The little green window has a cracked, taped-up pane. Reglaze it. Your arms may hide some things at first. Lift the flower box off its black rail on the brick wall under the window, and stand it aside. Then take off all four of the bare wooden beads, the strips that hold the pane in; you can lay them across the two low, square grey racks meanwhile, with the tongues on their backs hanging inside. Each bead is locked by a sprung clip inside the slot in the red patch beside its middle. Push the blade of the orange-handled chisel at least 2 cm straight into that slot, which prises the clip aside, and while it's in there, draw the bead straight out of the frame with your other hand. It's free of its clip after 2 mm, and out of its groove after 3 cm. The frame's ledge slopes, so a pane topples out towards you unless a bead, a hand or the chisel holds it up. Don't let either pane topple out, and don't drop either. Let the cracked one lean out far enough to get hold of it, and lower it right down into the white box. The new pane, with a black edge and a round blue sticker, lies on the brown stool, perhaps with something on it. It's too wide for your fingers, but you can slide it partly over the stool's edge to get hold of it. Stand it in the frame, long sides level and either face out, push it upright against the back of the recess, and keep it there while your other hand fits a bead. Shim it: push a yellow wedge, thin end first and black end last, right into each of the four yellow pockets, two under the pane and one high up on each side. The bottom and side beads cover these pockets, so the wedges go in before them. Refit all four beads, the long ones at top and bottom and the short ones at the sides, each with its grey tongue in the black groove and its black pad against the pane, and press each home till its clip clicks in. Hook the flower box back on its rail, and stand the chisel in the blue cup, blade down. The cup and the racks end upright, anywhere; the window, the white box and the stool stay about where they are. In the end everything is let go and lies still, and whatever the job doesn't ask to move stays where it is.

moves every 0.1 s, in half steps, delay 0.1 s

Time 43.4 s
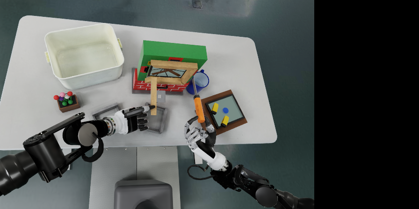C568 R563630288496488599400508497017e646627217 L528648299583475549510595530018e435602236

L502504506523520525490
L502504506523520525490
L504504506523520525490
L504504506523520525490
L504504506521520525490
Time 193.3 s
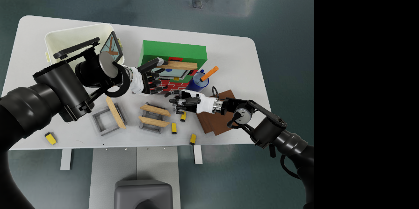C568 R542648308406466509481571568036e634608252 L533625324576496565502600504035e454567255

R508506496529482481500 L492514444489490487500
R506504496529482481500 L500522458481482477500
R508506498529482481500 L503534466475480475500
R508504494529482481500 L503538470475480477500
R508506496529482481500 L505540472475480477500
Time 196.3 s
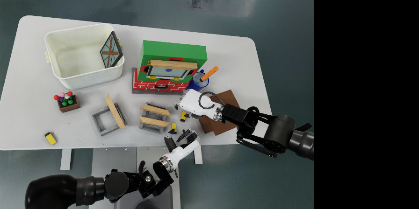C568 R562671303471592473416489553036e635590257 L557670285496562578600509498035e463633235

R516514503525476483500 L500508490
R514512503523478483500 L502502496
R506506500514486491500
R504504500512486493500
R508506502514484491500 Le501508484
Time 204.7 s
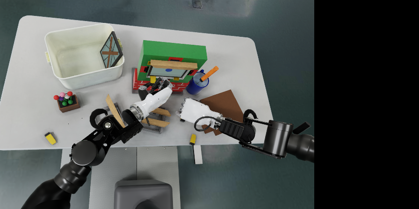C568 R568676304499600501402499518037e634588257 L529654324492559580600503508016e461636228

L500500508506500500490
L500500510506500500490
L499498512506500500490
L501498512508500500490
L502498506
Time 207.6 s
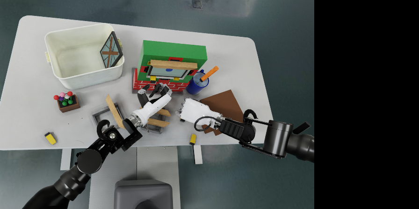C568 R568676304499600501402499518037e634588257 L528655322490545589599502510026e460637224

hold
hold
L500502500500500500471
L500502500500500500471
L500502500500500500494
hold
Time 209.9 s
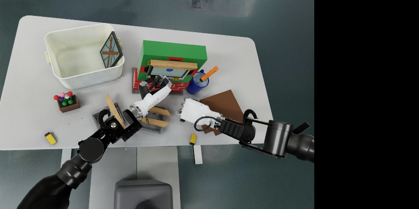C568 R568676304499600501402499518037e634588258 L528655330490545589599502510000e461634231

R500524498
R500518500
R500516500
R500514500
R500516498
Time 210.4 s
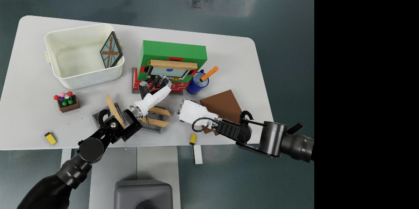C568 R568681304499600500402499518037e633591258 L528655330490545589599502510000e461634231

R502516500
R502512500
R500506500
hold
hold
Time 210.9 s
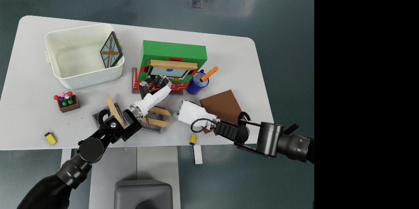C568 R568683304499600500402499518037e632593258 L528655330490545589599502510000e461634231

hold
R502500500502500500461
R502500500500500500461
R500500498500500500487
R500500500500500498487
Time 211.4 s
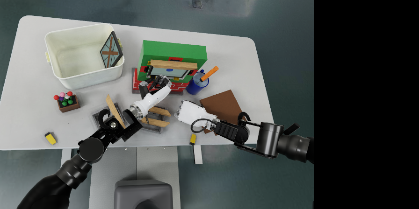C568 R568683304499600501402499518017e632593258 L528655330490545589599502510000e461634231

R500500500500500498487
hold
hold
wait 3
R498470498500502502490 L501502476500500502537
R496440498500502504490 L502504452502502502537
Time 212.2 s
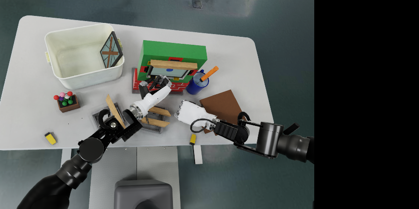C568 R568683304499600500402499519017e632592258 L528654329490545589599502510005e460634230

R498444506 L504514454500502502522
R490446504499502514490 L502506464506508506506
R478440495497506526490 L504494464516514511500
R478444497497506524490 L501494468516514511500
R478446493497506524490 L501496468514514511500
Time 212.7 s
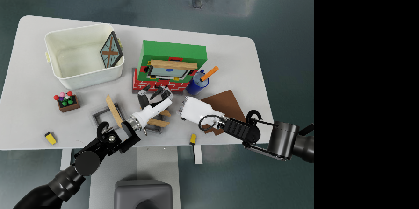C568 R564669303487599498403488521017e637586256 L529653320494536593600507504031e456635225

R472438491497504528490 L503490466516518511500
R476444491499504524490 L503492470514516511500
R476446491497504524490 L501492472516514511500
R470438491495506528490 L503488468518518511500
R476448493497506524490 L501492472514516511500
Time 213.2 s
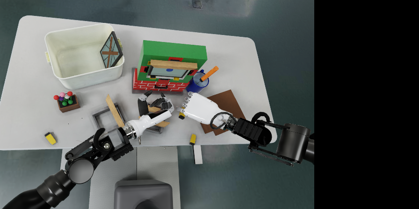C568 R557655300465594496409467526017e642584252 L531649312505521598598516491031e450632223

R478448493497506524490 L501488474516514511500
R474440491495506528490 L503482470519518513500
R478448495497504524490 L503486474516516511500
R478450491497504524490e513514489 L501486478514514511500
R473442487497504528490e513518487 L503484472518516511500
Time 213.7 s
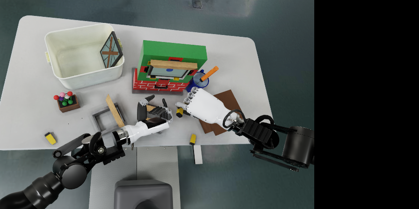C568 R550641297445583494420449530017e645584250 L532644306518507598594527481031e444627222

R477450487495504526490 L501484476516516509500
R477452483495504524490 L501486476514516511500
R473446479495504526490 L503484472517516513500
R473450479495502522490 L501486474516516511500
R486474489497502512490 L501482472518518511500
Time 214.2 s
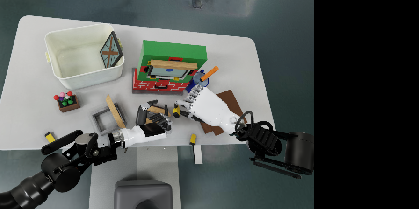C568 R543628292427568493434434535017e646587248 L532639299532494595588539473031e440622223

R496492498e506520492 L503476466523522513500
Re506522490 L506472462525524515500
R502504500 L506472462523524515500
L503484478514514509500
L503486482512512507500
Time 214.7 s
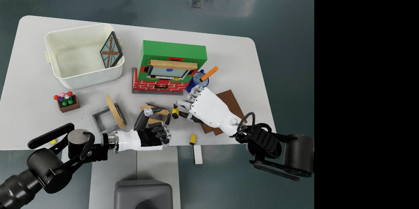C568 R542626291425566492436432536017e647590247 L534632290550481584577554466031e435616224

L507484476514514509500
L507482478514514509500
L505490486510508506500
Re504512494 L502494490508506504500
Re504514492 L503494488506508504500
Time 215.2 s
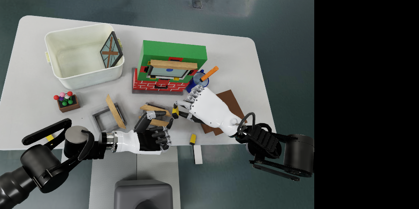C568 R542625292425566493437431535017e647590247 L535628286559475576571562465031e434612226

R502504498 L504494490506508504500e493480512
L504496490506506504500e495480512
L502490494508504504500
L500494492506504504500
L500498492504504502500
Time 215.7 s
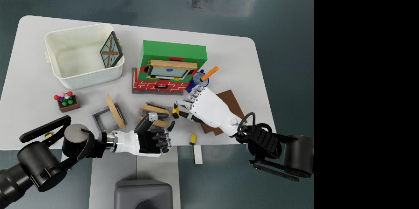C568 R542626292425566493437431536017e648591247 L536625284564473572567566465031e433608228

L502500492504504502500
L502500496
Le498490506
Le498490506
hold
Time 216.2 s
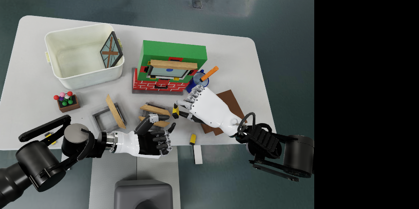C568 R542626292425566493437431536017e648591246 L536625282566472569565567465031e433607228

hold
L500504500
hold
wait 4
L504498502502498502500
L508498504
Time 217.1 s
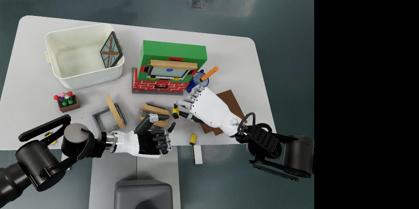C568 R542626292425566493437431536017e648591246 L536625283566472570565568466031e433606229

L512494507
L512494509
L510494510
L506496506
L506496506
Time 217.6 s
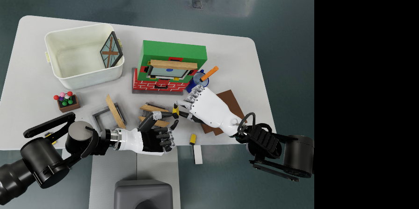C568 R542626292425566493437431536017e648591246 L539624285566472570565568466031e434607231

L506496506
L508496506e503488512
L508496508e503488514
L504492508
L502496504
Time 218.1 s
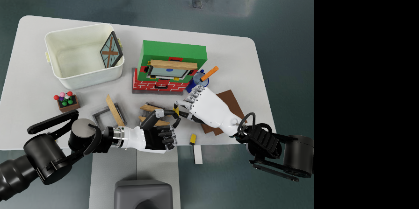C568 R542626292425566493437431536017e648591246 L540624286566472570565568466031e435606233

hold
hold
hold
L500500500500498500466
L500500500500498500466
L500500498500500500487
